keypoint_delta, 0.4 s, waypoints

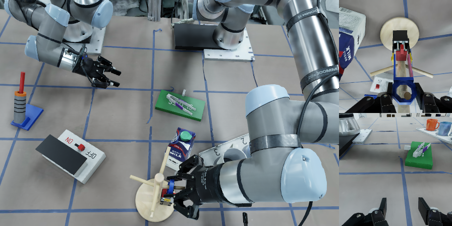R -155 722 578, 87 50 1, 1 0 -100, 56. L 47 558 116, -59 80 10, -16 0 -99, 39. Camera 772, 7 86 51, 100 -8 0

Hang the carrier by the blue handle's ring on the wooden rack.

R500500500500500495500500504 L500499499497500482502500517
